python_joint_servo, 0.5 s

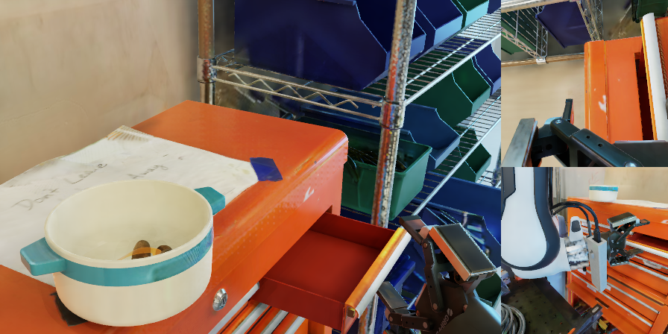R joints 3 37 3 -148 -143 74 99, 548 -108 259, 84 -51 20, 24 2 -97, 89. Camera 346 432 619, 53 -74 -43, -81 -58 0
arm.servo_j([0.057, 0.646, 0.059, -2.581, -2.488, 1.300, 1.723])
arm.gripper.move(0.089)

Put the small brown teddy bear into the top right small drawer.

arm.servo_j([-0.004, 0.184, 0.115, -2.732, -2.404, 1.845, 1.581])
